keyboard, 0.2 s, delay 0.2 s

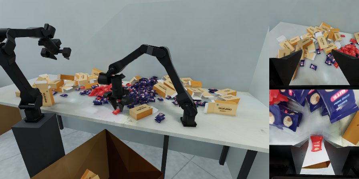R -95 387 706, 2 100 -2, 80 -3 -60, 42. L -511 134 975, 5 67 74, 100 -2 -5, 86. Camera 405, 0 35 94, 100 0 0

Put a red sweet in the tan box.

R> w1 x20
